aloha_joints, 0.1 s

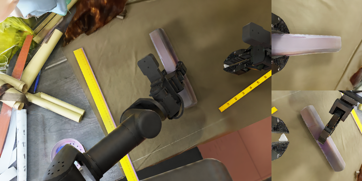R joints -51 -91 86 -108 -48 13 35, 319 -362 125, 18 50 -85, 85 -51 -12, 17. L joints -36 1 -83 -70 96 -3 44, 400 -218 32, 49 -43 -76, -1 -87 49, 41. Camera 154 30 1158, 20 -9 -98, -40 -92 0
[-0.627, 0.011, -1.443, -1.217, 1.679, -0.061, 0.763, 0.39, -0.890, -1.596, 1.509, -1.880, -0.832, 0.231, 0.606, 0.16]

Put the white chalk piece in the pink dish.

[-0.627, 0.011, -1.443, -1.217, 1.678, -0.061, 0.763, 0.53, -0.890, -1.596, 1.509, -1.880, -0.832, 0.231, 0.606, 0.00]
